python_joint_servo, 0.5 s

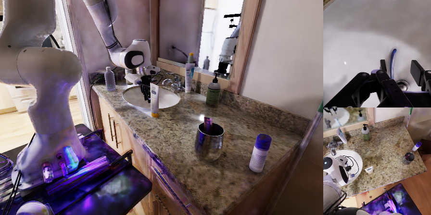R joints 39 19 -25 -137 17 160 13, 513 102 -7, 10 -1 -100, 23 97 1, 43. Camera -87 -572 387, 66 61 -44, 68 -73 1
arm.servo_j([0.687, 0.332, -0.441, -2.398, 0.299, 2.797, 0.228])
arm.gripper.move(0.043)

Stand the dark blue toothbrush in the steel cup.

arm.servo_j([0.539, 0.672, -0.282, -2.170, 0.419, 2.970, 0.190])
arm.gripper.move(0.042)
